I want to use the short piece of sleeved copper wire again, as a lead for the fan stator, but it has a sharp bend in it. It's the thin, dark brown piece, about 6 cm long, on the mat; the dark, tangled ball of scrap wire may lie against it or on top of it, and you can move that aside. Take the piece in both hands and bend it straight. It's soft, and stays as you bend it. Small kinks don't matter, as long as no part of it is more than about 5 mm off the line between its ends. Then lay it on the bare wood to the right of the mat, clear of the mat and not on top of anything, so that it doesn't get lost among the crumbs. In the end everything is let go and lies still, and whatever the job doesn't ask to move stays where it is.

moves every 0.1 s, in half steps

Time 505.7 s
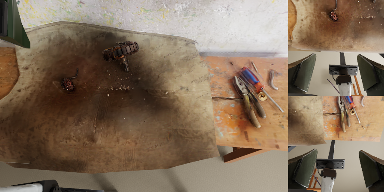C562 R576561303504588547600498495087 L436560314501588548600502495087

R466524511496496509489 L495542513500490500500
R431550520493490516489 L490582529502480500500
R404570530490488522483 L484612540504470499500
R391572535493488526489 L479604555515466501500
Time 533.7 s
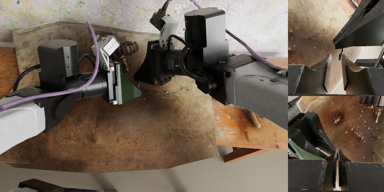C562 R494599319416540536554554565002 L496607313582541541558447438021

R530516516 L502494502
R537520519 L502494502
R545526521 L502494502
R553528509494502489498 L482474493498498502507
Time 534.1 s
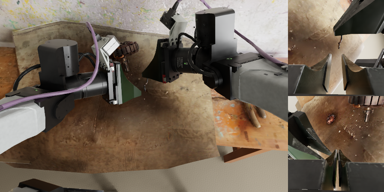C562 R500602324418541539556553563002 L496607313582541541558447438023

R558526496486504482498 L460454486497494507507
R552520485483504479498 L447444480498492511500
R556516482483508475498 L439436474500492512507
R563516481482510471498 L437446464495492515507
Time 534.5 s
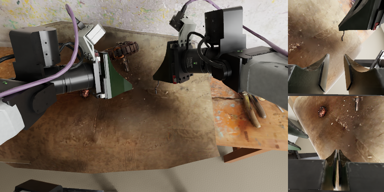C562 R508606323422551537562554557002 L489597313578543546563449441032

R563516481481512469498 L439460460491492516500
R576514480479514466498 L460480463490498512500
R585514476478516462498 L479498470491502508500
R594516472473518459498 L491512477493502506500
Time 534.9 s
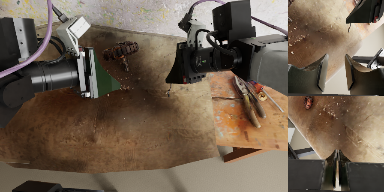C562 R517608322433565536573550546002 L483592310574548547567450445034

R599522467470518455498 L495508485
R601524463468518455498 L494502491
R602528459466518454498 L494500493
R603534456464518454498 L494500493
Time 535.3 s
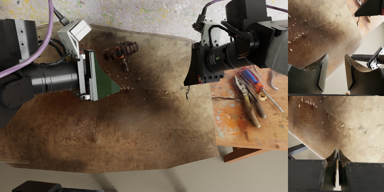C562 R529610320448578535584541535002 L483593309574550546567450446034

R603538456462518453498 L497498495
R603540454460518453498
R605538454458518454498
R604534452458518454498 L500506500
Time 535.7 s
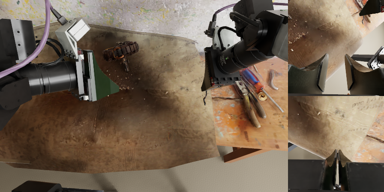C562 R544615318469591526595527518002 L482592308574549546567451444034

R606532451458518454498 L500506500
R604540448458516456498 L500506498
R601546446458516456498 L500506500
R580538451466512464498 L500506500
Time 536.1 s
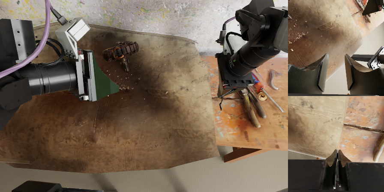C562 R557621315487598515599512506002 L482592308574549546567451444034

R563542458474506473498 L500506500
R550544463479504480498 L500506500
R541552463480502484498 L500504500
R535548462481502486498
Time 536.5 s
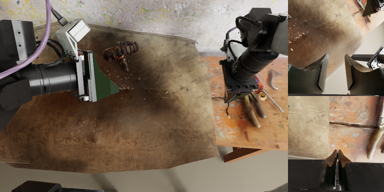C562 R562626313494599509600505502002 L482593308574549546567451445034

R526544470485500489498
R523538475490498490498
R521538473490498490498
R521536471488498492498
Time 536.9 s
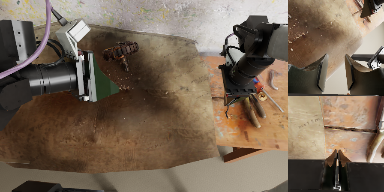C562 R563631313496600509600504502002 L482593308574549546567451445034

R519532474488498492498
R519530474488498492498
R519532472488498492498
R518530470486498493498
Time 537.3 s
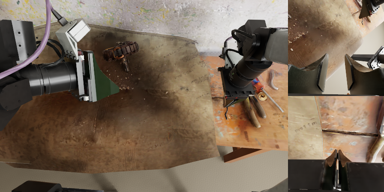C562 R564634313496600509600504501002 L482593308574549546567451445034

R518526470486498493498
R516518470486498493498
R516514468488498492498
R516514468486498493498
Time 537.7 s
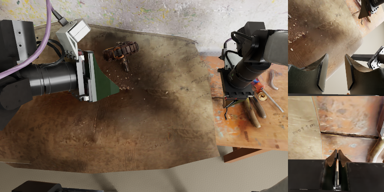C562 R564635313496600509600504501002 L482593308574549546567451445034

R515512466486498493498
R513510473489498494498
R509506476489498496498
R504504481491498498498
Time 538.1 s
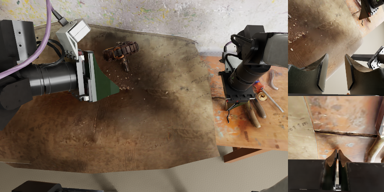C562 R566636311499600506600501502002 L482593308574549546567451445034

R501500485494500499498
R500500488
R498498492
R497498496
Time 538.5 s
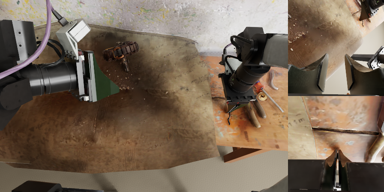C562 R566637309500600504600500502002 L482593308574549546567451445034

hold
hold
hold
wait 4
R498498502500500500524
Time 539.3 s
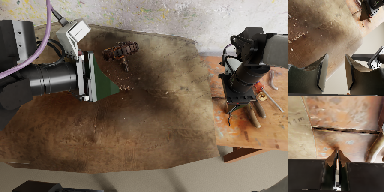C562 R566637309499600503600500502002 L482593308574549546568451445034

R498498502500500500524
R498498502500500500519
hold
hold
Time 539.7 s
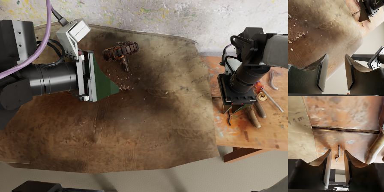C562 R566637309499600503600500502025 L482593308574549546568451445034

R499498504
R499498504
R500470502
R500440498504500501500
R499412484515500501500
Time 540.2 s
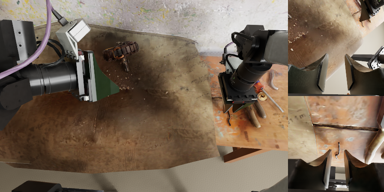C562 R566634309499600502600501502025 L482593308574549546568451445034

R497392468527500501500
R496384452541500500505
R496396433545500501505
R497440447529500502500
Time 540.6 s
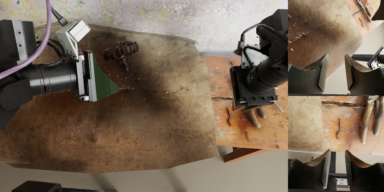C562 R566615302501597523600498502030 L482593308574549546568451445034

R499476474515500503500
R497504495
R497512496
R498512498
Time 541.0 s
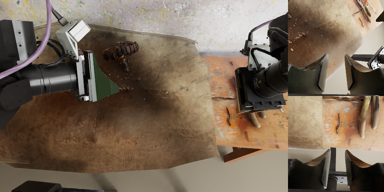C562 R566613300501596526600498501030 L482593308574549546568451445034

R498510498
R498508500
R499502506
R500500508
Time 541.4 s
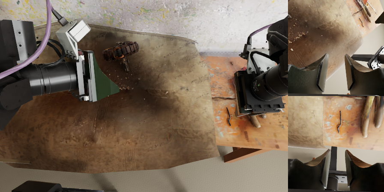C562 R566614299500597525600500501030 L482593308574549546568451445034

R500498510
R502498508
R501498506
R501498504
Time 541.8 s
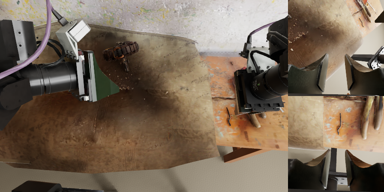C562 R566614300499596526600500502030 L482593308574549546568451445034

hold
hold
hold
hold
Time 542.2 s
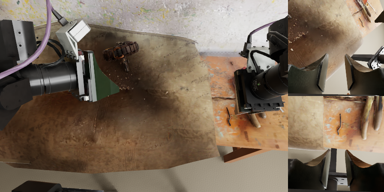C562 R566614300499596527600500502030 L482593308574549546568451445034

hold
hold
hold
hold
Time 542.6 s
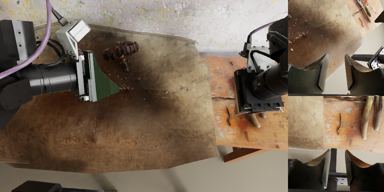C562 R566614300499596527600500502030 L482593308574549546568451445034

hold
hold
hold
hold
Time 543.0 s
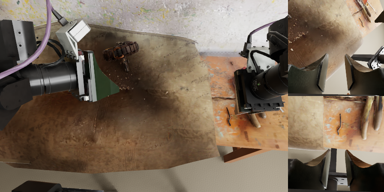C562 R566614300499596527600500502030 L482593308574549546568451445034

done
